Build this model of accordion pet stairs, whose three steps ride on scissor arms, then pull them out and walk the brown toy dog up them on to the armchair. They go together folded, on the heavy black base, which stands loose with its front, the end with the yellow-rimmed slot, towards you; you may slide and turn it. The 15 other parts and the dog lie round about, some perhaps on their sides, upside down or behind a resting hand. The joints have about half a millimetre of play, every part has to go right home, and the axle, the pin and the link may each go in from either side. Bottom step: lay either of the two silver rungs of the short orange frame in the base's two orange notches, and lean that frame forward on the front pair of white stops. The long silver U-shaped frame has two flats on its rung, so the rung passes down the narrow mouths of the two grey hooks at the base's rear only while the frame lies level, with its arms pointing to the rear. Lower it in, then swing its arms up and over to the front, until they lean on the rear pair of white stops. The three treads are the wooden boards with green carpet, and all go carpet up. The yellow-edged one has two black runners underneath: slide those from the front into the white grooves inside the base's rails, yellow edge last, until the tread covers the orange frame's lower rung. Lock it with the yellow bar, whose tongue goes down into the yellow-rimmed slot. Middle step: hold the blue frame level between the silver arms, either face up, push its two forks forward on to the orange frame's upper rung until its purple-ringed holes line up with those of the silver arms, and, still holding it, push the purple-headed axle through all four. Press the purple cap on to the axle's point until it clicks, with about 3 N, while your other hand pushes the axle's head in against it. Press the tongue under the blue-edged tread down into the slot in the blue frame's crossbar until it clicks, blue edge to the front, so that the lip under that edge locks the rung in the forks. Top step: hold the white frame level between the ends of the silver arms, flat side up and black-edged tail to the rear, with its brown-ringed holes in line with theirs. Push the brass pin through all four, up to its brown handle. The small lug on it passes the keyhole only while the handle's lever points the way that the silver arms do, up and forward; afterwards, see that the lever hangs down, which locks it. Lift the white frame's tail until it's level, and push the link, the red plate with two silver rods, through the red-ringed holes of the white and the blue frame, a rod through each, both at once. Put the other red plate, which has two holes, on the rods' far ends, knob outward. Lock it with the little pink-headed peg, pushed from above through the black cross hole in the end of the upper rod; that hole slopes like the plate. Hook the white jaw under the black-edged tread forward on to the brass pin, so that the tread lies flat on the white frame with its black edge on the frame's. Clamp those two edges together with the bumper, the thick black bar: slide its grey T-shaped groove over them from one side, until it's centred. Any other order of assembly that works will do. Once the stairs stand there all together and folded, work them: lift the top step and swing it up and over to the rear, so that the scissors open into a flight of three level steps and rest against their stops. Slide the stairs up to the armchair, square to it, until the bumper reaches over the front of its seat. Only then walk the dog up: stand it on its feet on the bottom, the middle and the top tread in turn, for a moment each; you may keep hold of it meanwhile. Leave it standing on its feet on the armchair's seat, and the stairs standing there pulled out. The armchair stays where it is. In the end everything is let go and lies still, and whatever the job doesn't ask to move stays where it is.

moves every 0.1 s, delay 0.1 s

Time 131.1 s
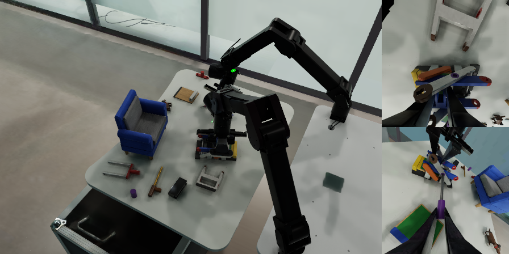C549 R525749482468540414413451509015 L529751439499600498401500512020

R498498494
R498498494
R498499494
R498499494
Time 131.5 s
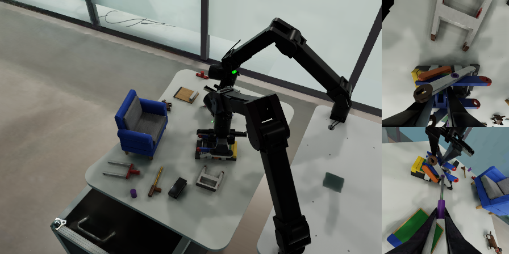C549 R525749480468540414413451509015 L529751439500600498401500512020

R498498494
R498498494
R498498494
R498498494
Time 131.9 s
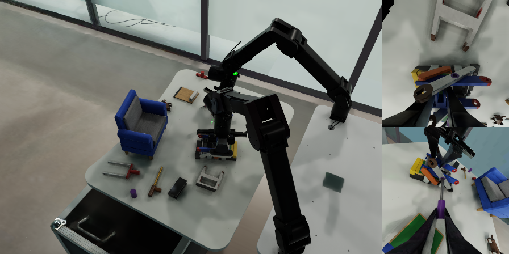C549 R524749477468540414413451509015 L529751439500600498401500512020

R498499494
R498499494
R498498494
R498498494
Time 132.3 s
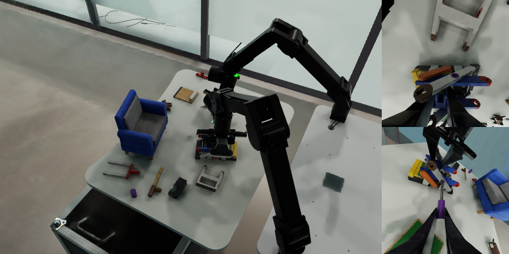C549 R524749475468540414413451509015 L529751439500600498401500512020

R497499493
R497499494
R498499494
R498499494
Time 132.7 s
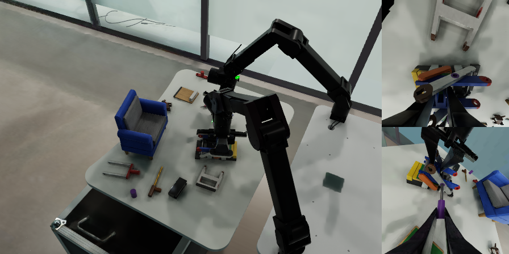C549 R524749472469540414413451509015 L529751439500600498401500512020

R498499494
R498499493
R498499493
R498499494
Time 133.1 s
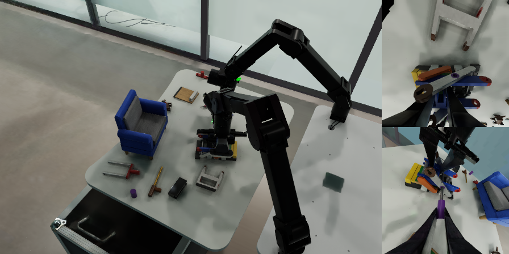C549 R524749469468540414413451509015 L529751439500600498401500512020

R498499495
R498499497
R498499499
hold
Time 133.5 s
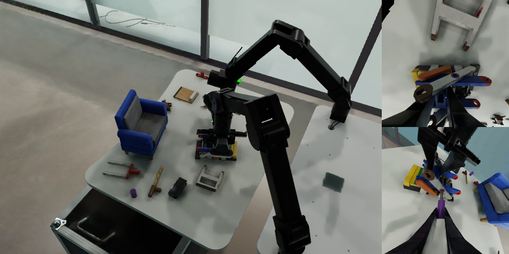C549 R523749467469540414413452509015 L529751439500600498401500512020

hold
hold
hold
hold
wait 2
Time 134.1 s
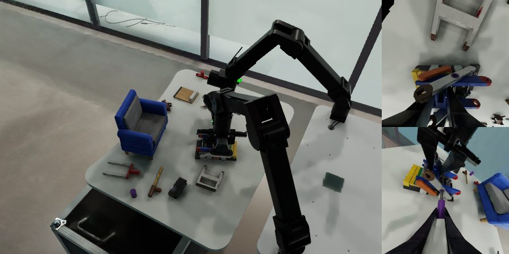C549 R523748467469541414413452509015 L529751439500600498401500512020

hold
R499500500
R499500500500499499490
R499500499
R500500497
R500501496
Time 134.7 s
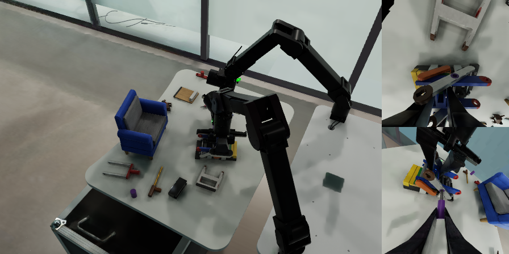C549 R523748467470542415412453508015 L529751439499600498401499512020

R500501496
R500501496
R500500496
R500500495500501500490
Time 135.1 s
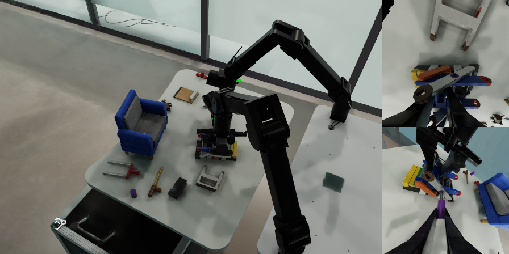C549 R523748467470542414412453508015 L529751439499600498401499512020

R500500495
R499500495
R499500494
R499500493
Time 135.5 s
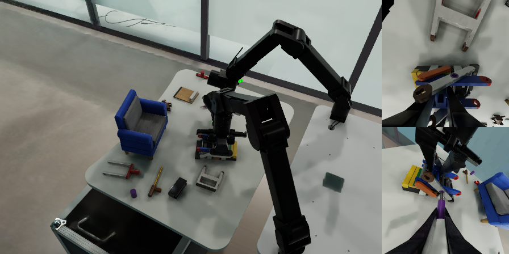C549 R523748466468542415412453509015 L529751439499600498401499512020

R499500493
R499500490
R499499487
R498499486
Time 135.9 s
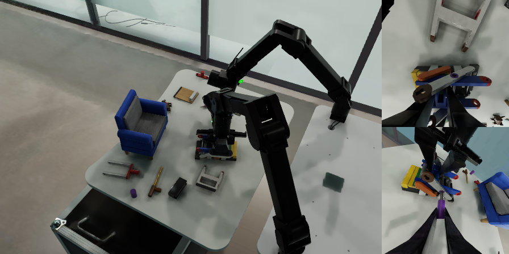C549 R523749466468542415413452510014 L529751439499600497401499512020

R499499484 L501500502
R499499482 L501500503
R500499488 L500500502
R500499494
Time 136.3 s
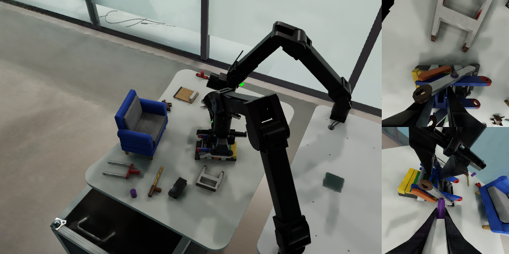C549 R522749461469543415413452508015 L529751439499600498401500511020

R500499495
R501499495
R501499496
R501499497
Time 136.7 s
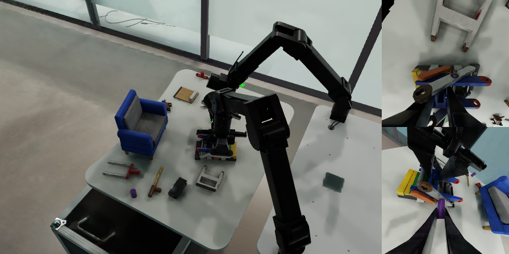C549 R522749460468543415412452509015 L529751439499600498401499511020

R501499498
R501499498
R501499498
R501499498
R501499498
R501499498
R501499498
R500499498
R500499498
R501499498
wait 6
R501499505
R501499511
R502499515
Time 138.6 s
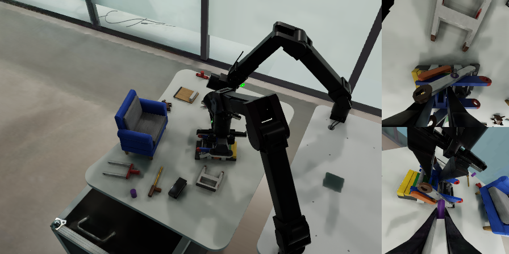C549 R522748461469543415412453509015 L529751439500600498401500512020

R501500517 L499500498
R501501519 L499500496
R501502520 L498501493497500501490
R500503519 L498501492496500501490
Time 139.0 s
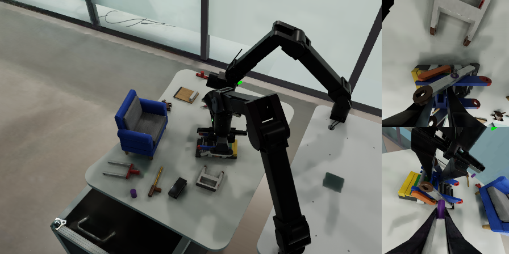C549 R523748463471541413412453508015 L530751442500600501401500513020

R498504520504503501490 L499501491496500501490
R497505521508504501490 L499502491496500500490
R496506519508503501490 L499502492497500500490
R495506514508502502490 L500502493
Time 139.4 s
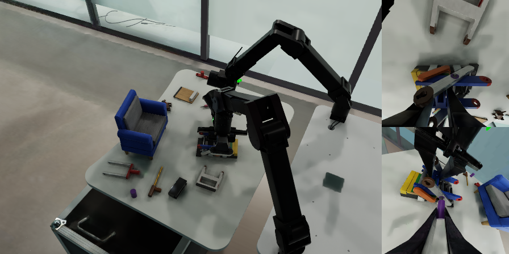C549 R524747465470540413412454509015 L530751442500600501401499513020

R495506512508502502490 L500502493
R495506510508503502490 L499501494
R494506508507503502490 L499501495
R494505510507503501490 L499500496
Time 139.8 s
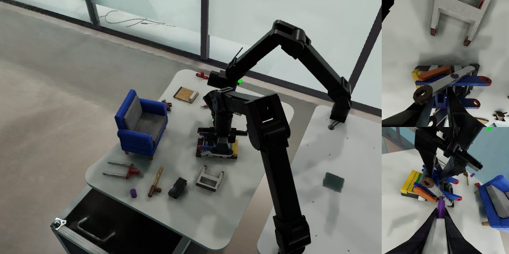C549 R524748465470540413412453509015 L530751441500600500401500514020

R494505512508502501490 L499500497
R495505513508502501490
R495505513507502502490
R495505513507503502490
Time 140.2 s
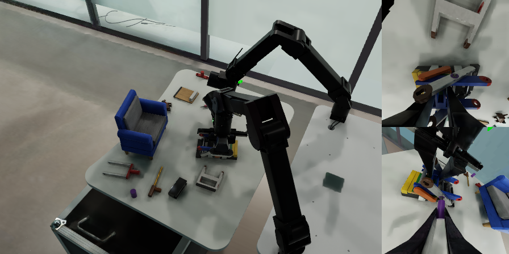C549 R524748464470541414412454509015 L530751440500600499401500514020

R495505514507503502490
R495505513507502501490
R495505513507502501490
R496505511506502501490
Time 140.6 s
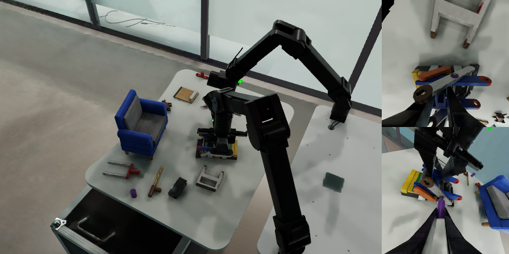C549 R523748465470542414412453508015 L530751440499600499401499513020

R498505507504502500490 L502500500
R499504501 L504500502
R500504499 L504500503
R501504499 L503499503
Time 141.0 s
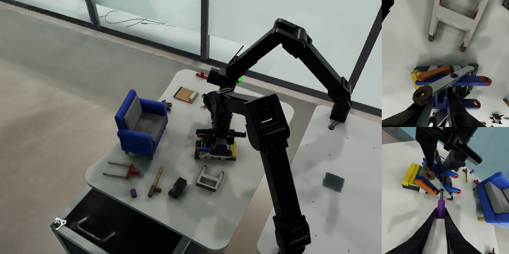C549 R522748468468545417413451507015 L528751439498600498401498512020

R501503499 L503500503
R501503499 L503500503
R501503499 L503499503
R501503499 L503500503
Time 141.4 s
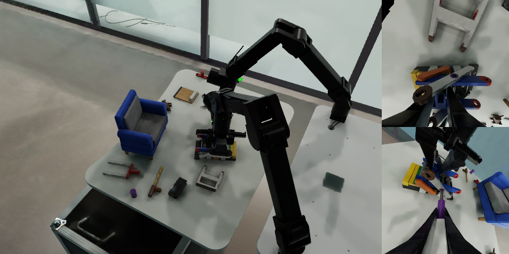C549 R522748468468545417413451508015 L528751439498600498401498512020

R501502499 L503500503
R501502499 L503499503
L503500503
L503500503
L503499503
R500501499500499498490 L502500503
R500501498501499496490 L502500503
R500501497501499497490 L502499503
R500501497 L502499503
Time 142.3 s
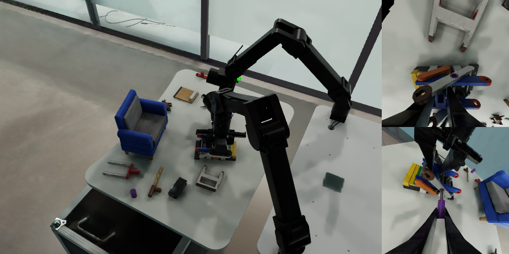C549 R522748468469546417412454507015 L528751439498600498401499512020

R500501496 L502500503
R500501495 L502500503
R500501494 L502500502
R500500493 L502500502
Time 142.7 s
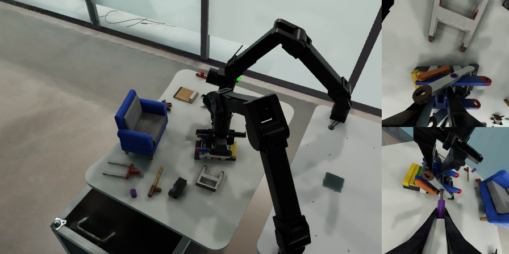C549 R522748467469547417411454507015 L528751439498600498401499512020

R500500493 L502500502
R500500493499500500490 L502499502
R500500493 L502500502
R500500493 L502500502
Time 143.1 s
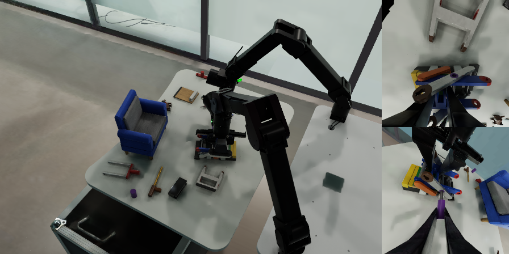C549 R522748466469546417411454508015 L529751439499600498401499512020

R500499493 L502500502
R500499493 L502499502
R500499492 L501499502
R500499490 L501500502
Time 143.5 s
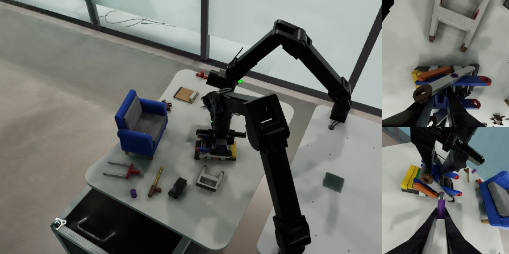C549 R522748465469546417411454508015 L529751439499600498401499512020

R499499490
R499499489
R499499489
R499499489
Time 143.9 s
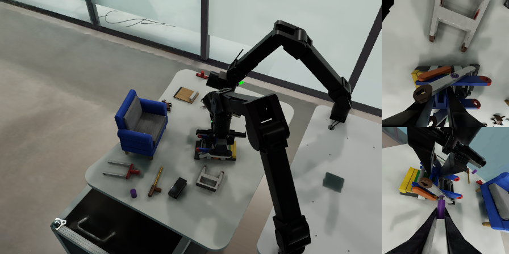C549 R522748462469546417411455508015 L529751439499600498401499512020

R499498491
R500499492
R500499494
R500499495
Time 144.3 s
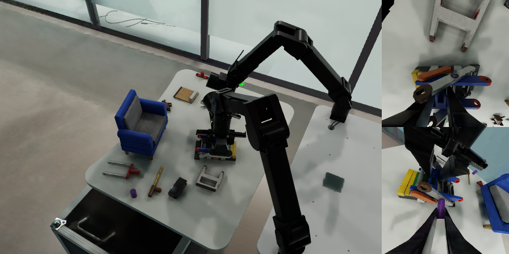C549 R522749461469546417411455508015 L529751439499600498401499512020

R500499495
R500499495
R500499495
R500499495
R500499495
R500499495
R500499495 L501500501500500500514
R500499495 L501499501500500500508
R500499496 L500499501500500500505
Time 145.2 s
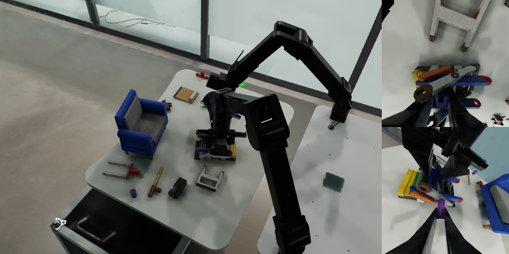C549 R522749461468546417411454508015 L529751439500600498401500513025

R501499497 L497501498
R501499496 L497501498
R501499496 L497501498
R501499497 L497501498
R501499497 L497501498
R501499496 L497501498
R501499496 L497500498
R501499497 L497501498
R501499496 L497501499
R501499496 L497500499
R501499496 L497500498
R501499497 L497500499
R501499497 L497500499
R501499496 L498500499
R501499496 L498500499
R501499497 L498500499
R501499497 L498500499
R501499496 L498500499
R501499497 L498500499
R501499497
R501499497
R501499497
R501499497
R502499497
R502499497
R502499498 L497479498501498500500
R502499498 L493457496502497500500
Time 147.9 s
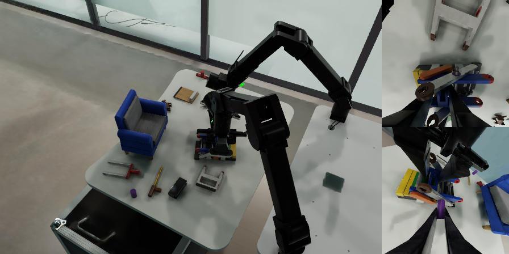C549 R521749460468547417412454508015 L529751439500600498401500513028

R502499498 L481447490504494500500
R501499498 L472451484505492499500
R501499498 L468470478503492498500
R501499498 L470482480503494499500
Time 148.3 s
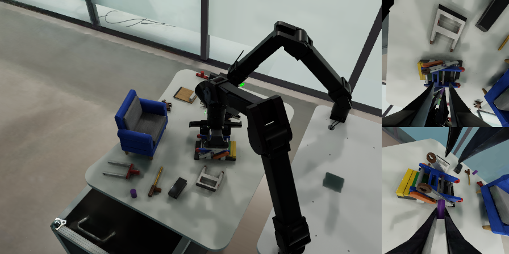C549 R521749460469547418412454508015 L521734435500600501400500504028

R501499498 L472488483504495499500
R501499499 L473491484505496499506
R501499499 L471494483505496500506
R501499499 L469496484505496500500
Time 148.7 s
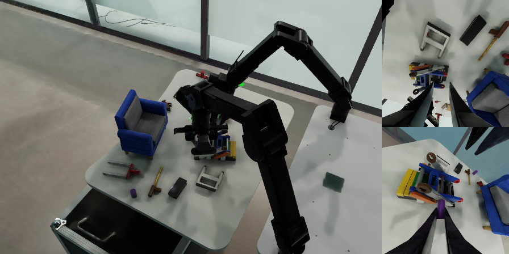C549 R521749460469547418411454507015 L510731427501600504400501495031

R501499499 L468496485505496501500
L468496485505496501500
L468496485505496501500
L467496486505495501505
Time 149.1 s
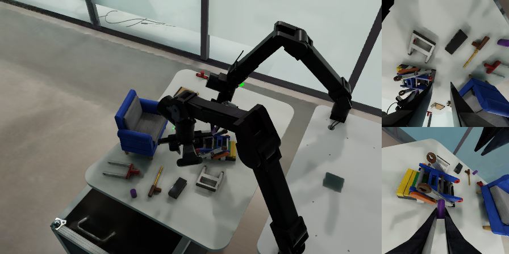C549 R521749460469547418411454507015 L497731419500600508401501487033

L467497485505495501505
L468498485505496501500
L468498485505496501500
L467499485505496502500
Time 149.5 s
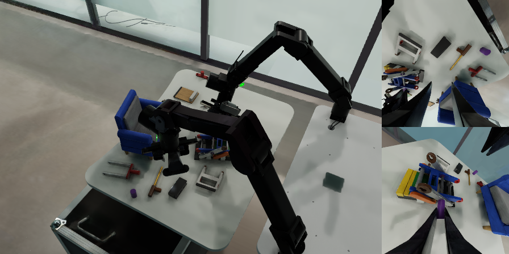C549 R521749460469547418411454507015 L485730412499599512402502479038

L467499485505496502500
L467501486505496502500
L467504485504495502500
L468506485504495502500
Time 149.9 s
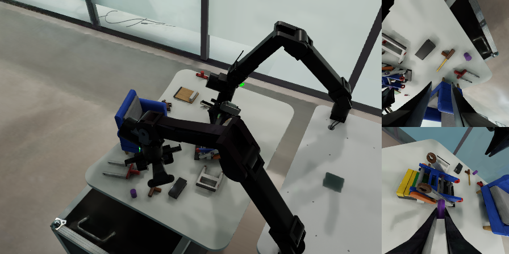C549 R521749460469547417411454507015 L473731404496599516404501472038

L470512487504496503500
L473518490505496503500
L475520492505496503500
L483513496504498502500
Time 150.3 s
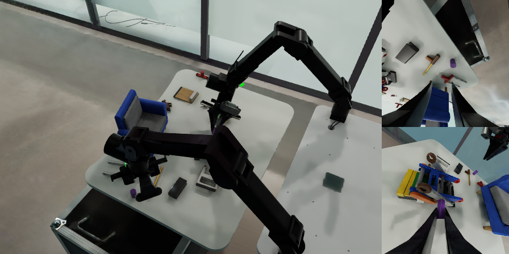C549 R522749460469547417411454507015 L462737398493598519407501464038

L488512500503499502500
L491513503503499502500
L492514503502499502500
L493511503
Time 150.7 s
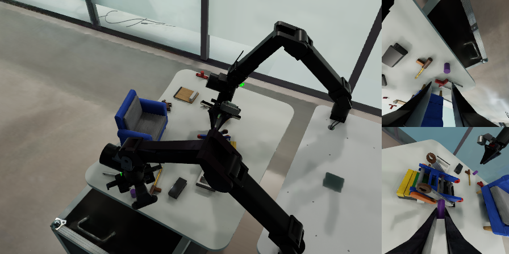C549 R522749460469547417411455507015 L459743396492598521408500462038

L493508503502499502500
L493507502502499502500
L494507502
L494506502
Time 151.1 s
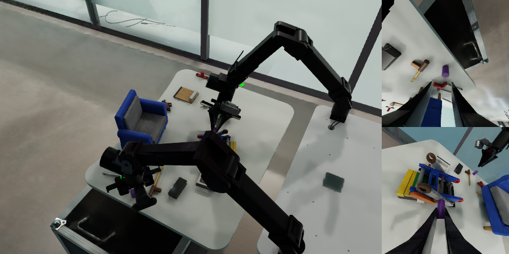C549 R522749460469547417411455507015 L458747397491597521408499461038

L495506502502499501500
L495505502
L495502502
L497500503
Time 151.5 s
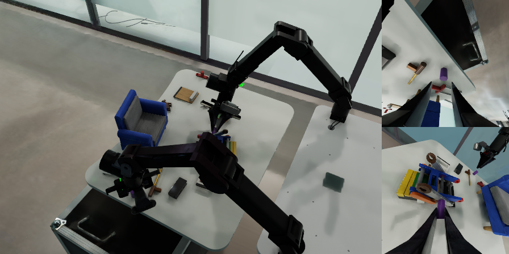C549 R522749460469547417411455508015 L457750396490597521408499461038

L497499503
L497498503
L497498503
L497498503
L498498503
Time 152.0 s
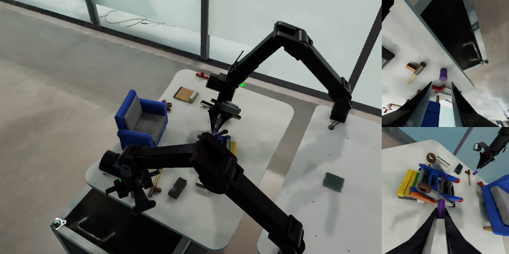C549 R522748460469547417411455508015 L456750396490597522408500461038

L498499502
hold
hold
hold
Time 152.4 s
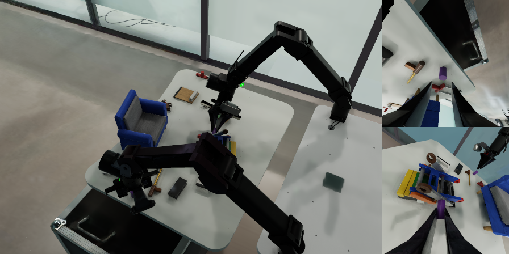C549 R522748460469547417411455508015 L456750397490597523408499460038

hold
L498507501
L497514502500502500500
L498516503
L498512503501502500500
L498506502
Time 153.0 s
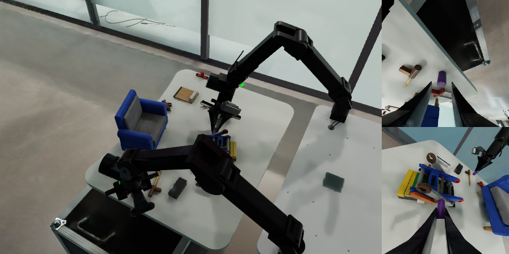C549 R522748460469547417411455508015 L455755398490597523408500461038

L499505502
L499506502
L499507501
L499507501
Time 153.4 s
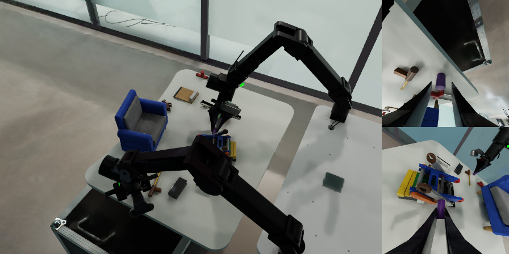C549 R522748460469547417411455508015 L455757398490597524408500461038

L499506502
L499506502
L500503501
hold
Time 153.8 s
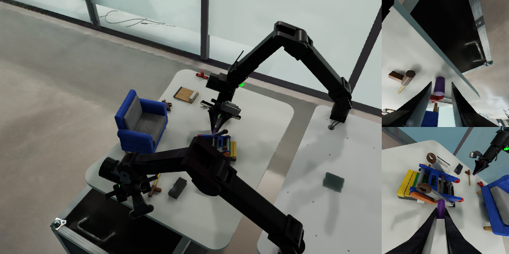C549 R522748460469547417411455508015 L454759398490597524408500461038

hold
hold
L500500500499501501462
L500500500499501500462
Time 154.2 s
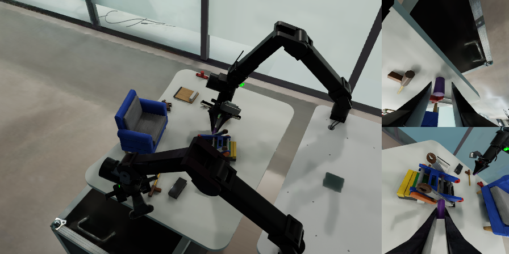C549 R522748460469547417411455508015 L454759398490597524408500461030

L500500500499501500478
L501500499499500500481
L501501499499500500481
L501501499500500500481
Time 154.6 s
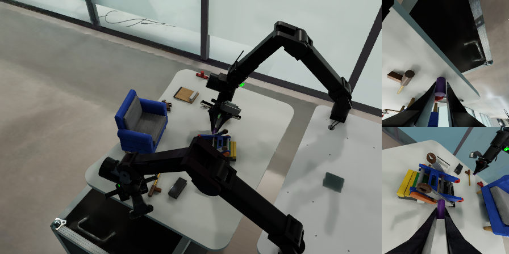C549 R522748460469547417411455508015 L454759398490597524408500462020

hold
hold
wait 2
L502486500501505502490
L504472501501509504490
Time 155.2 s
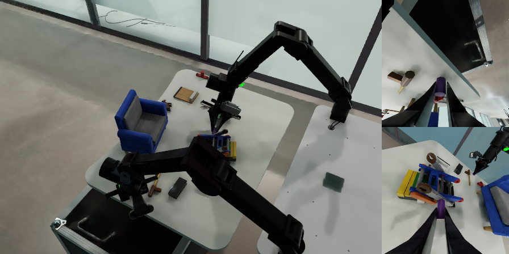C549 R522748460469546417411455508015 L454759398490597524407499463020

L504469503503514506490
L504474504504517508490
L507483504505519508490
L505483505505520510490
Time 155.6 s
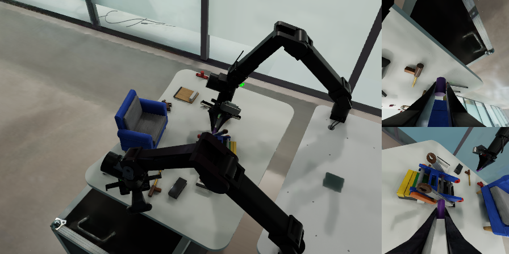C549 R522748460469546417411455508015 L457751398488595528402493480020

L504480507505520511490
L504480506505520511490
L506482506505520511490
L507484506505519512490
